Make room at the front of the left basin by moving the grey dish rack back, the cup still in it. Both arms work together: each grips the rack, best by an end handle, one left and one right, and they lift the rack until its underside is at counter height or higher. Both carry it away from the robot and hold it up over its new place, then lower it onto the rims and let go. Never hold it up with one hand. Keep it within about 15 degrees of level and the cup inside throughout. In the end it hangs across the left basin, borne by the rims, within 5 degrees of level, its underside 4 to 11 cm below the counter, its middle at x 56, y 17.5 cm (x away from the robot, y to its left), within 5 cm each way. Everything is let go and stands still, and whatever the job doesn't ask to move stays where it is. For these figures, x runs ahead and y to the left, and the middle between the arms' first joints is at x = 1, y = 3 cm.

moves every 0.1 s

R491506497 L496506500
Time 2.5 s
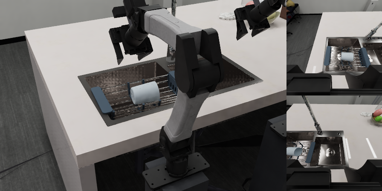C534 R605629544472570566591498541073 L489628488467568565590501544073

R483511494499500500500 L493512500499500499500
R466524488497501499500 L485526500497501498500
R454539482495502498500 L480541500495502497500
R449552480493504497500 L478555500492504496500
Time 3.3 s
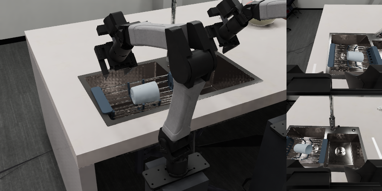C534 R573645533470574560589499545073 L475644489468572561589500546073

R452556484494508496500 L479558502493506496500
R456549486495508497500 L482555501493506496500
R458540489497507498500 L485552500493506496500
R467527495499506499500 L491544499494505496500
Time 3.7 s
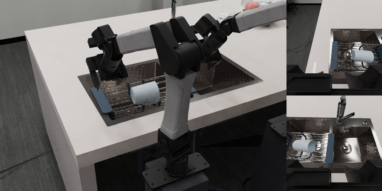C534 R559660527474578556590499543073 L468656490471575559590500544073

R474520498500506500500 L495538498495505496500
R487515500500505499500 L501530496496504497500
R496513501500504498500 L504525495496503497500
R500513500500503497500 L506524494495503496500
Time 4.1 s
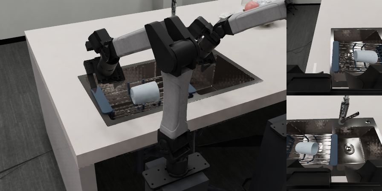C534 R554661527474577558591501541073 L466658491471575559590501543073

R501513500500502497500 L507524493495503496500
R501513500499502497500 L507524493495503496500
R501514499499501496500 L507524493495502496500
R501513498499501496500 L506522493495502496500
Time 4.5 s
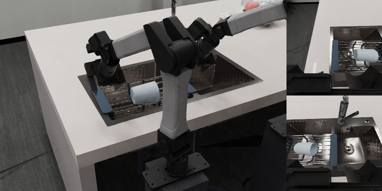C534 R554663528476578558592499539073 L467662490473577558591500541073

R501509498 L504515494496501497500
R501503499 L502506497
hold
hold
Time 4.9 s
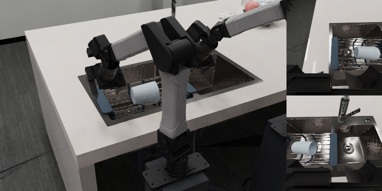C534 R554664527477578558592498539073 L467664489475578557591500541073

hold
R496506510 L496506508
R490513520 L492512517
R485519530 L486517528
R482522536 L480513537
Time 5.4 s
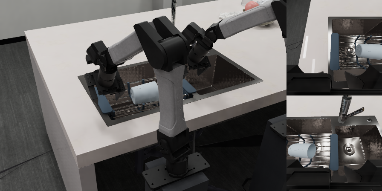C534 R551668532479579558593497537073 L466672490479582552591498540073

R483519535 L477502543505500504500
R481516533500498502500 L477497545507500506500
R481514528500497503500 L479497541506499505500
R482514524499497503500 L481499536505499504500
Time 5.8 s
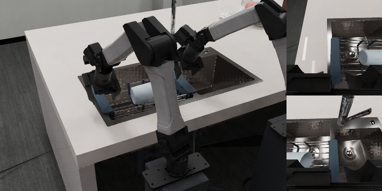C534 R546674543481578560594496535073 L462677500479581554592498538073

R487511517499496502500 L485498529504498503500
R490512512498496502500 L488498525504498503500
R491512510498496502500 L489498522504498503500
R492512509498496502500 L490498522504498503500
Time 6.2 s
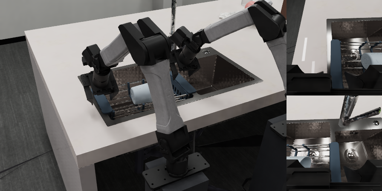C534 R544677547481578560594496535073 L460680504480581554593498538073

R494510507499497501500 L491496519504498503500
R496510505499497501500 L492495517504497503500
R496509503499497502500 L492495516504497503500
R496509502498496502500 L493495516504497503500
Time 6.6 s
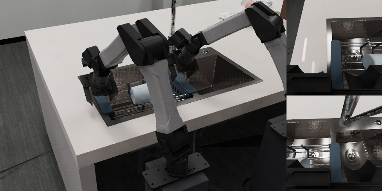C534 R543679548481578560594496535073 L459682505479581555593498538073

R497510501498496501500 L494497514504497503500
R499512501498496501500 L494498513503497503500
R500513500498497500500 L495498512503497503500
R501513500498497500500 L496500510502497502500
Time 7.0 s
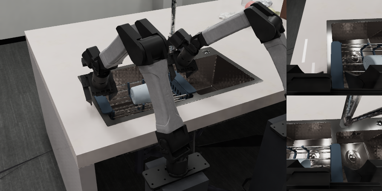C534 R542680548479577561593497535073 L458682506478580556593499537073

R502513499497497500500 L497500509502498501500
R502513498497497500500 L498500508501497501500
R503512498497497499500 L498499507501497501500
R504512498497497499500 L498499507501497501500
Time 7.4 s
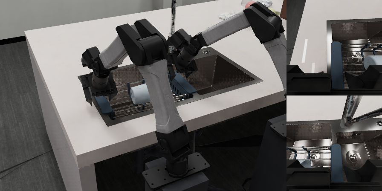C534 R541680549479576561593498535073 L458683506478580556593499537073

R504513497496497499500 L498498507501497501500
R504512497496497499500 L498498507501497501500
R504512497497497499500 L498498507
R504509497498498499500 L497497506
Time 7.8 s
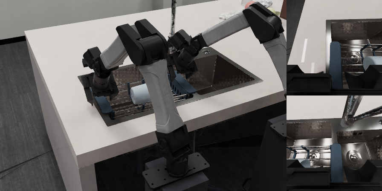C534 R542682549478578559593498537073 L459683507478580556592498538073

R503506497 L495496504
R501503498 L495496504
L496496503
L498497501
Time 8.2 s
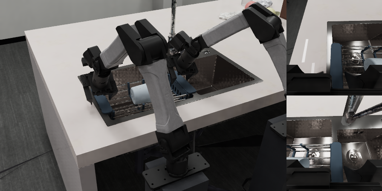C534 R542683548477578558592498538073 L458683508477579557592499540073

hold
hold
hold
R499499499500500499494 L498500498500501500494
R498499499500500499494 L497500497500501500494
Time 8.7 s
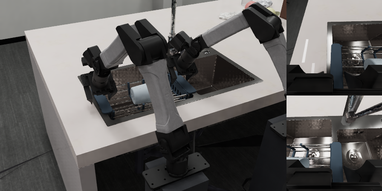C534 R542683548477578558592498538067 L458683508476579557592499540068

R498499499500500500487 L497500497500501500487
R498499499500500500487 L498499498500501500487
R498498499500500500494 L499500499500501500487
R498498499500500500487 L498500499500501500487
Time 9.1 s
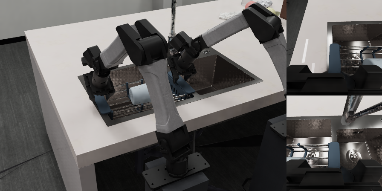C534 R543684548478578558593498538050 L458683508476579557592499540046

R498498499500500500487 L498500499500501500487
R498498499500500500487 L498500499500501500487
R498498500499500500487 L498499499500501500494
R498498500499500500494 L498500499500501500494
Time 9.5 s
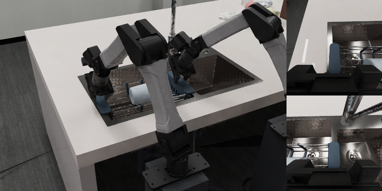C534 R543684548478578558592498538043 L458683508476579557592499540039

R498498500500500500494 L499500499500501500494
R499492500500501500494 L499493499500501500504
R499485500500500500504 L499487499
R499473500 L499474499
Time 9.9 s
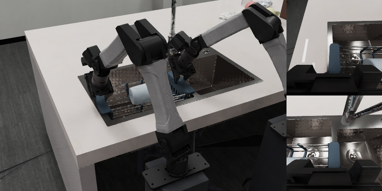C534 R543683548479579557593498538043 L458682508477580556592499540039

R499461500 L499462499
R498450502 L499451500
R499441502 L500442501502500502500
R500439502503500502500 L501439500503500502500
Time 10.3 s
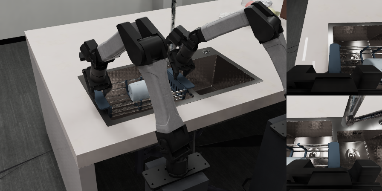C534 R542678548480581555592497538043 L457678508478582554592498540039

R501439502504500503500 L502438500504500503500
R503445502504500503500 L503446501505501503500
R504452503504501502500 L504454502505501502500
R501460509504500502500 L502463507504500502500
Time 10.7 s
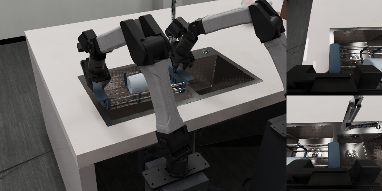C534 R541669548479581555592498538043 L456668508478582553592499540039

R498465515504500502500 L499467512505500502500
R492469525504498503500 L495471520505499503500
R487476533504497502500 L491478526505498503500
R486485536503497501500 L491487528503497501500
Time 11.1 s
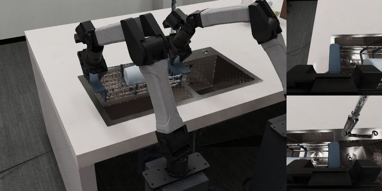C534 R536663555477579557592499539043 L452661514475578557591500541039

R492493532502497500500 L495496524
R497495526 L500500519499497498500
R501493517 L504499511
R500489516501497499500 L503496509
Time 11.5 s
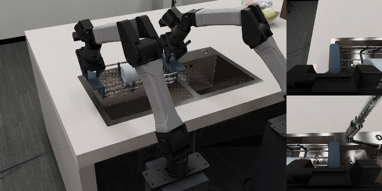C534 R533664561476580555591499540043 L450662519474579555591500542039

R499487515502498500500 L502493509
R498487516502498500500 L501493511
R499488516503498500500 L502493511
R501489515 L503495509
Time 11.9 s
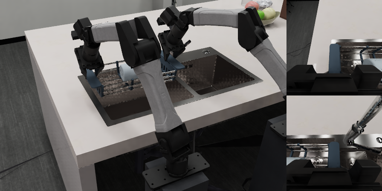C534 R532664565476580555591499541043 L448662522474579555590500543039

R503490512 L505495507
R503490512 L505495507501498499500
R502489513 L504495508
R501489513503498500500 L503494508
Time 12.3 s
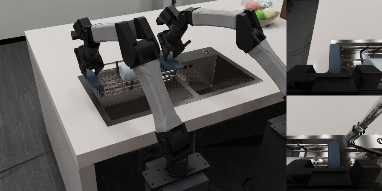C534 R531664566476580555591499542043 L448662523474579555590500543039

R502489511 L504493507
R504489509 L506493505
R504488508 L506493504
R504488508 L505493504
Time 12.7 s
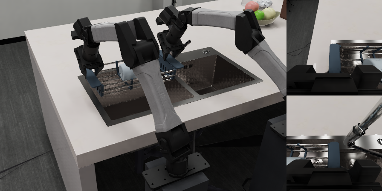C534 R531664567475580555591499542043 L448662523474579555590500543039

R503488508 L505493505
R503489508 L504493505
R502490505 L503494503
R500494502 L501496501
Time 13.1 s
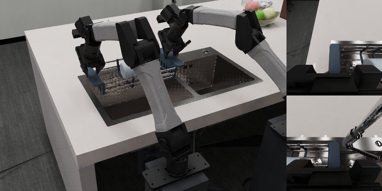C534 R532663569475579556590499543043 L449661525474579555590499544039

R499495500 L500497499
R499495500 L499497499
R499495499 L499497499
R499496499 L499497499
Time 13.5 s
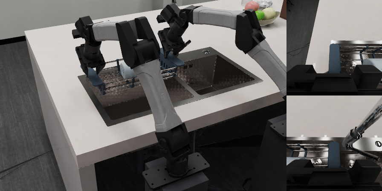C534 R532663569475579556590498543043 L449661524474579555590499544039

R499496499 L500497500
R499496499 L500497500
R499496499 L500497500
R499496499 L500497500
R499497500 L500497500
R499496500 L500498500
R500497500 L500498500
R500497500 L500498500
R500497500 L500498500
R500497500 L500498500
R500497500 L500498500
R500506501 L500507500
R500514501 L500515500
R500528501 L500529500
R500534500 L500535501
R499531502 L499532503
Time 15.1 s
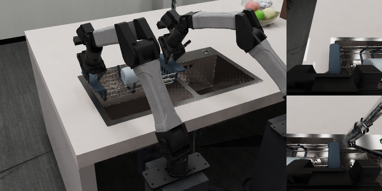C534 R532670567475580554590499544043 L450669522474581553589499545039

R498526504 L497528506
R498521506503502501500 L496525508503501502500
R499520505502502500500 L497525509503502501500
R501521503 L498527507
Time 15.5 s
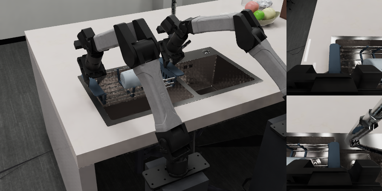C534 R531674568473579555590500544043 L449672523472579554589500545039

R502522503 L499528506
R503522502 L500528505
R503523501 L501530504
R503525500 L500531504
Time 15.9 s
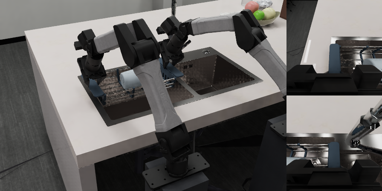C534 R531676569473578556590500544043 L449673523471578555589501545039

R503527500 L501534504
R504528499 L501535503
R504526499 L501533502
R503524499 L501530502
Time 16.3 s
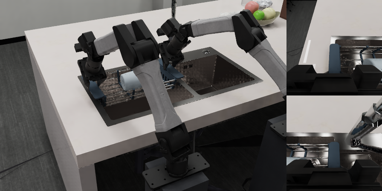C534 R531678569473578556590499544043 L449675524472578556589500545039

R503522499 L501527502
R503521499 L501527502
R503522499 L501527502
R503522499 L501527501
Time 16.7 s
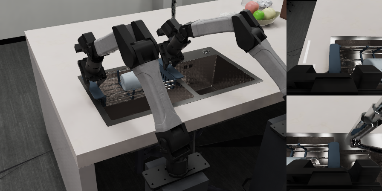C534 R532678569474578557590499543043 L449677525472578557590499545039

R503520498 L502525500
R501517498 L501518498
R498512498 L500509498
R497505499 L498501498
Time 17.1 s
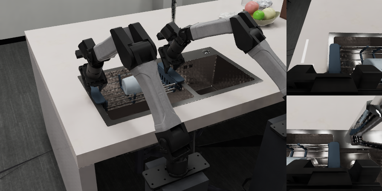C534 R533682569476579557590497543043 L450682525475579556590497544039

R497502500 L498499498
R498502500 L499499498
R498502500 L499499498
R499502500 L500499498
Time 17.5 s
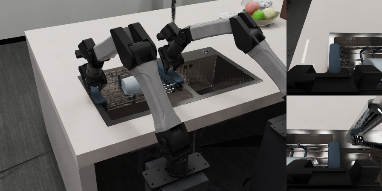C534 R532683569475579556590498543043 L450682525474579556590498544039

hold
hold
hold
hold
R500498500500500500514 L500499499499500500514
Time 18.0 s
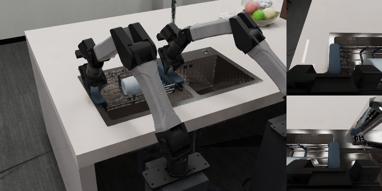C534 R532683569475579556590498543044 L449682525474579556590499544040

R500497500 L500498499499500500506
R500497500501500500529 L500498499499499500532
R501498499500500500515 L501498499500499499523
R501498499500500500510 L501498499500499499520
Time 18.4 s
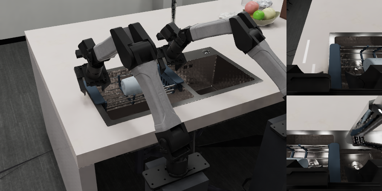C534 R532683569474578557590499543076 L449682524473579556590500543075

R503499499 L502498500
R503499498 L502498500
R503499498 L501498500
R503490496 L502488499
R504480496 L502478498
R508462488 L506460491
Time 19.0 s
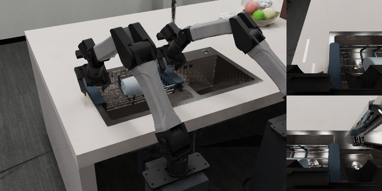C534 R532683569474578557590499543075 L449683524474580555590500543074

R511445482 L508442485
R516429471 L513429475
R518420461 L517427466503499501500
R515440466 L515453471
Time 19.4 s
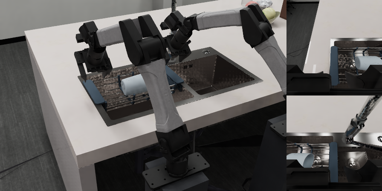C534 R535665563473578557590500543075 L452660519471576558590501544074

R517456462 L519473463498500497500
R523471460498501496500 L522488457495500495500
R525487466497502494500 L522499461494501494500
R519488479499502495500 L515497475496501496500
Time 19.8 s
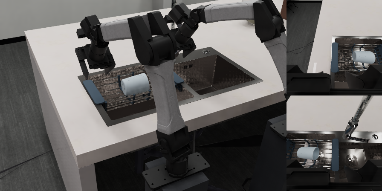C534 R538657553472578555589501545075 L456654509471578556589500546074

R512488491501503497500 L507497490498502498500
R512490495501503497500 L506501494498502498500
R511491495501503497500 L506502494498502498500
R511491495500502497500 L505501495
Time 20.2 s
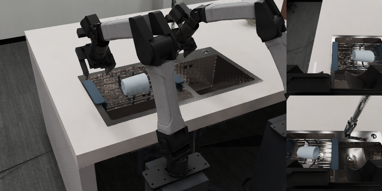C534 R539657552473579556590500544075 L457654508471578555589500545074

R509491495 L505501496
R506492496 L504500497
R503495498 L503499498
L502499499
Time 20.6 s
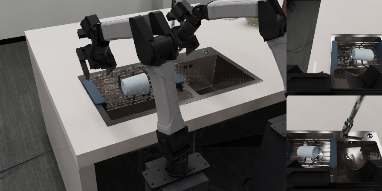C534 R541654551475579556590498543075 L458654507473579555590500544074

R499502499
R499503500
R498502501
R499502501
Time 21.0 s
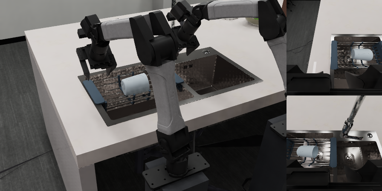C534 R541654551475579556590498543075 L458654507473579555590500544074

R499502501
R499502501
R498502501
R498502501
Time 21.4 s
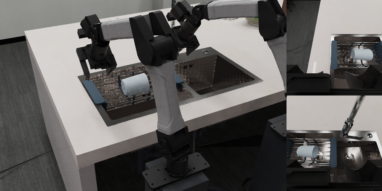C534 R541654551475579556590498543075 L458654507473579555590500544074

R499502501
R499502501
R499502501
R499502501
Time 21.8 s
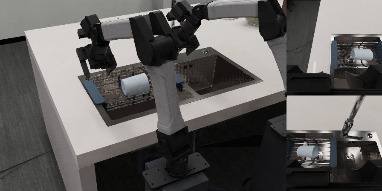C534 R541654551475579556590498543075 L458654507473579555590500544074

R499502501
R499502500
R499502501
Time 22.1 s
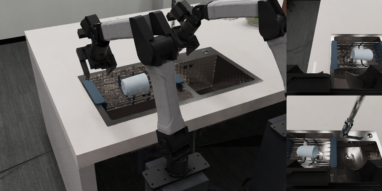C534 R541654551475579556590498543075 L458654507473579555590500544074

R499501501
done
